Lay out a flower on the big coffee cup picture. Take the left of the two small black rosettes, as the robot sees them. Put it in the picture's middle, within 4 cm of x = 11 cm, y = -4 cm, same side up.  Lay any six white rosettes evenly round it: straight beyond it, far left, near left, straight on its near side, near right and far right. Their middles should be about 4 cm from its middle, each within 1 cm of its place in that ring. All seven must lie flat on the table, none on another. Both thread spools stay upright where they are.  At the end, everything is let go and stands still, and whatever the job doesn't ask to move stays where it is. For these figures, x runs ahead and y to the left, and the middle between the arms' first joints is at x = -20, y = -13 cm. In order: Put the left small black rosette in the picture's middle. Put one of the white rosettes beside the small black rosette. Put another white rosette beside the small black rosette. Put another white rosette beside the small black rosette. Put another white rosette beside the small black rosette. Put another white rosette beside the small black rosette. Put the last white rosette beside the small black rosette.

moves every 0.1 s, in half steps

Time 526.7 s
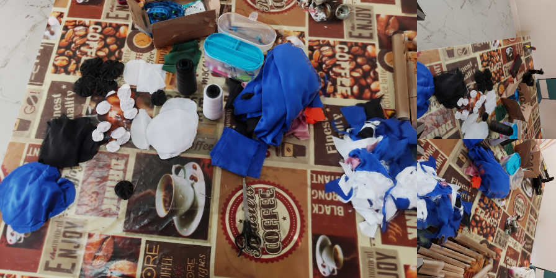C569 R608625281470560574593501537107e592639190 L391623283528558577593502464106e401632182

L521508504492496501495
L539518508484492502495
L570526515476490503487
L584532515470486503490
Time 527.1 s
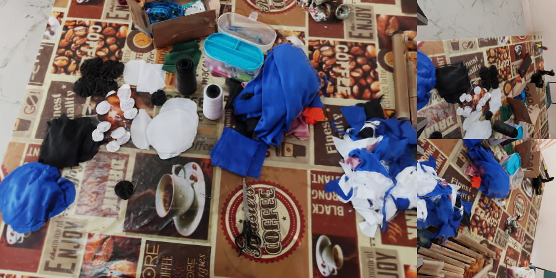C569 R608625281470560574593501537107e592639190 L399626285525564573595499468097e396629185

L561526505474486505493e406398508
L586536499462482506489e385332498
L610544498452478505491e371292520
L631556498444472504485e368278563
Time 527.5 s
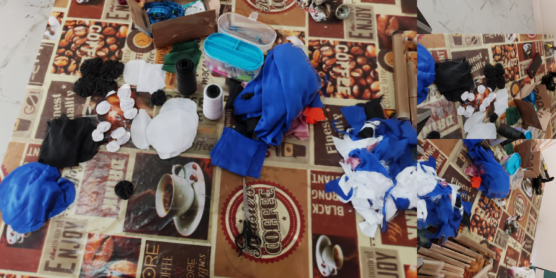C569 R608625281470560574593501537107e592639190 L407630290520570569596501471084e384614186

L642572495434464501490e374288618
L646594490423458498485e388312673
L643614484413454499489e413342719
L634630475410454504485e444378747
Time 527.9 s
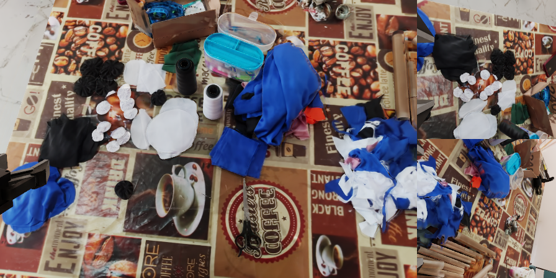C569 R608625281470560574593501537107e592639190 L427636295512584554599494487067e371591204

L620634471414460507489e483416753
L604622475431474510489e520458721
L582594491454486505494
L557574506468486503500
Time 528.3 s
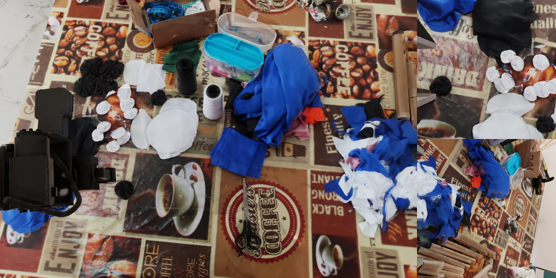C569 R608625281470560574593501537107e592639190 L447657293502599515600496509055e373581244

L547572505470486505500
L532558503476490505500
L520544502482494502500e532498551
L508524501492496501500e517494524
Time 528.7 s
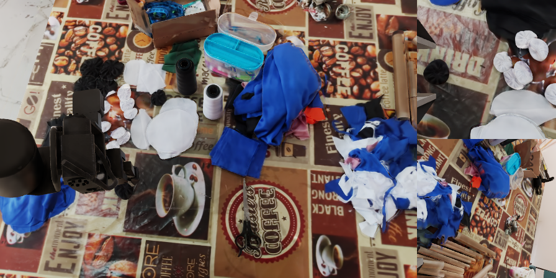C569 R608625281470560574593501537107e592639190 L453667293501600500599499516055e380582259

L498506502
hold
hold
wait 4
L503522494500500500493
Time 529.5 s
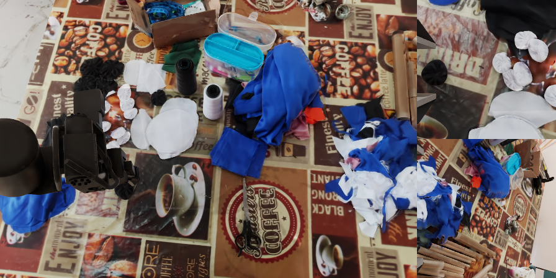C569 R608625281470560574593501537107e592639190 L453668293500600500599500516054e381581260

L507544489500500500493
L506546485
L501534492
L500522498
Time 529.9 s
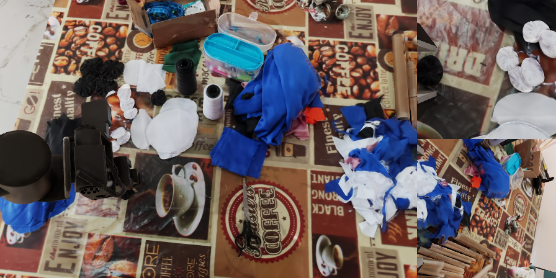C569 R608625281470560574593501537107e592639190 L454675292500600500599500516048e382584262

L500514500
L500506500
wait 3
L500504500
L498506500
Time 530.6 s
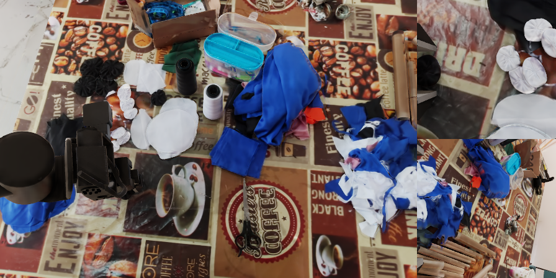C569 R608625281470560574593501537107e592639190 L454677292500600500599500516048e383584262

L498506500
L500506500
L500504500
L500504500
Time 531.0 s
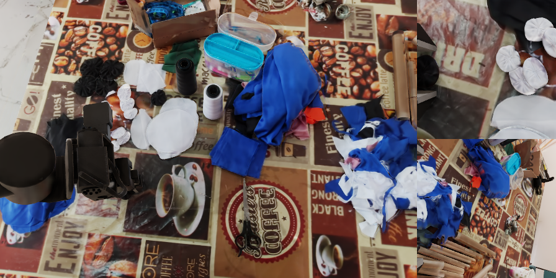C569 R608625281470560574593501537107e592639190 L454677292500600500599500516048e383585262

L500506500
L500506500
L500500500
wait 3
L500500500500500500480
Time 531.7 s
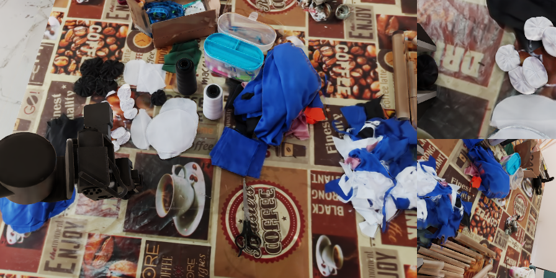C569 R608625281470560574593501537107e592639190 L454678292500600500599500516046e383585262

L500500500500500500480
L498502500500500500486
L500498498500500500489
L500474498500500500489
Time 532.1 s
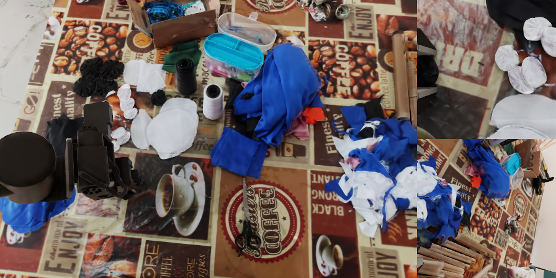C569 R608625281470560574593501537107e592639190 L454677292500600500599500516039e383584262

L500450498500500500489
L503462506
L503484506
hold
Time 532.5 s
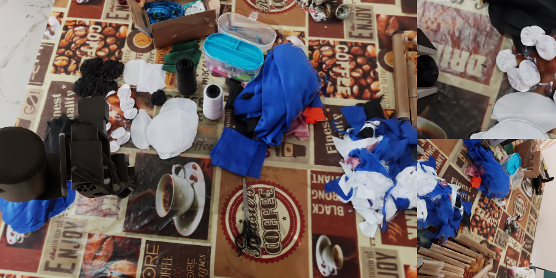C569 R608625281470560574593501537107e592639190 L454671292500600500599500516039e382583262

hold
L526492499
L552486498
L584494497
L604506497
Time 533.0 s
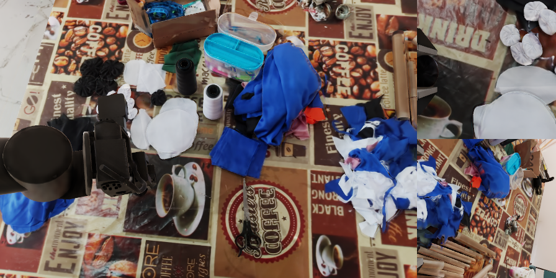C569 R608625281470560574593501537107e592639190 L466670292500600500599500517039e388583269

L586516493
L556520496
L526526499
L510530501
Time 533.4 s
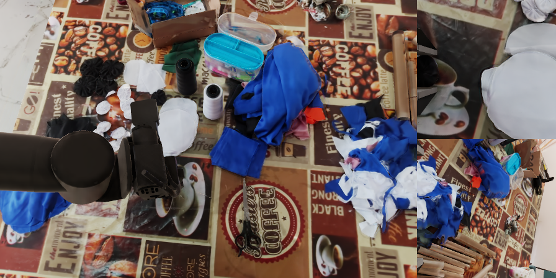C569 R608625281470560574593501537107e592639190 L476674291500600500599500516039e398586277

L500524500
L500514498
L500506500500500500514
L500504500500500500505
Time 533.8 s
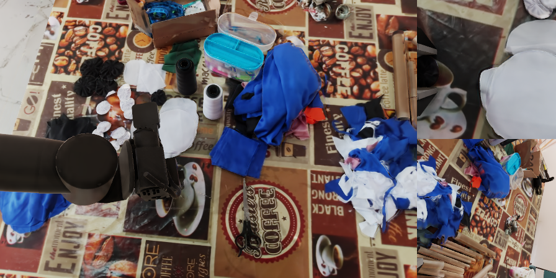C569 R608625281470560574593501537107e592639190 L476677291500600500599500516044e398588277

hold
hold
hold
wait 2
L500476500
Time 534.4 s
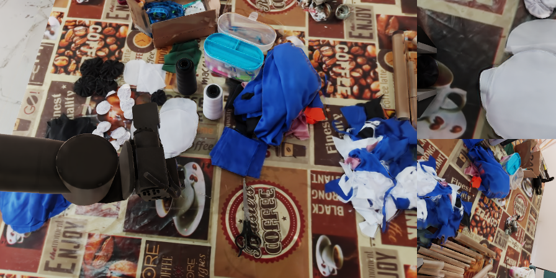C569 R608625281470560574593501537107e592639190 L476677291500600500599501516044e398587277

L500452500
L486454524502494500500
L471470543502490500500
L447480568502482500500
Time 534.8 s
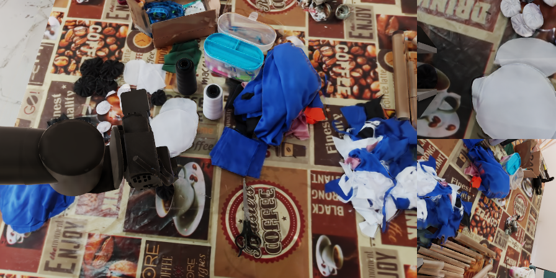C569 R608625281470560574593501537107e592639190 L472670296499600499598501521044e395584275

L433482586502476500500
L428488592502472500500
L430492592502472500500
L433500586502476500500e487510487
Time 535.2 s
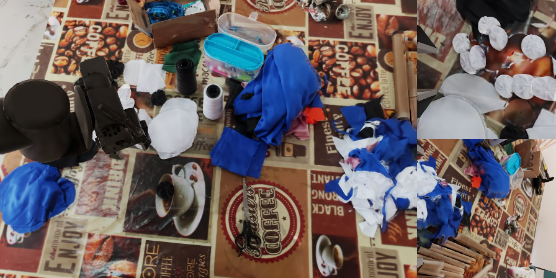C569 R608625281470560574593501537107e592639190 L458669314499600500592501538044e390582271

L436504579502478500500e493516491
L452510558500482498500
L466510542500486498500
L484506520500494500500
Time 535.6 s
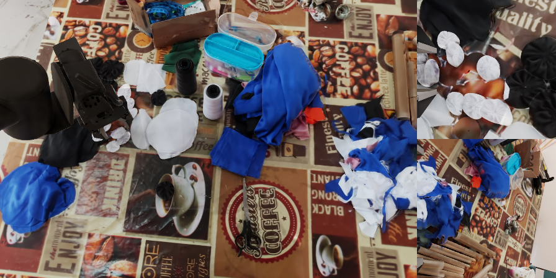C569 R608625281470560574593501537107e592639190 L448670325500600500587500549044e390584270

L497500506
hold
hold
hold
L502512500
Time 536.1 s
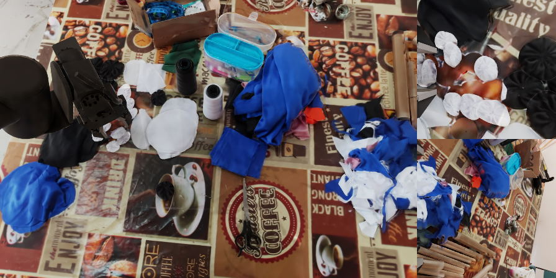C569 R608625281470560574593501537107e592639190 L448671325500600500587500549044e390585271

L504528500
L502528498
L500522496
L500512498500498500476e500522496
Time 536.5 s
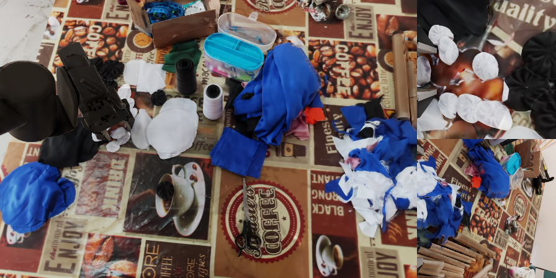C569 R608625281470560574593501537107e592639190 L449675325500600500587500548040e391587271

L500506498498500500476e497522494
L500500500498500498485
L498500500500500500488
L498476500500498500488
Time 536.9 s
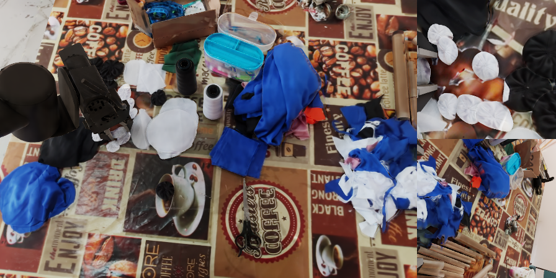C569 R608625281470560574593501537107e592639190 L449675325500600499587501549033e391589271

L498452498500498500488
L502460504
L502486504
hold
